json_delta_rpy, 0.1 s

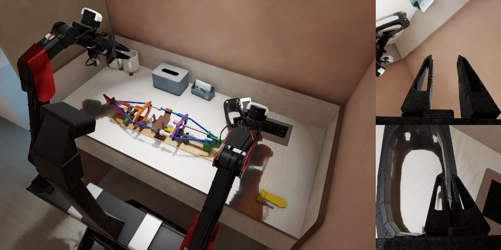R 587 -238 63, 79 40 -47, 53 -83 19, 4. L 437 229 291, 69 -42 -59, 70 59 41, 24. Camera -192 -428 854, 57 35 -74, 52 -85 0

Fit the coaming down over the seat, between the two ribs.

{"right": {"position": {"x": 1.7, "y": 5.2, "z": 6.1}, "rotation": {"roll": -1.8, "pitch": -1.6, "yaw": 0.1}, "grip": 0.00}}
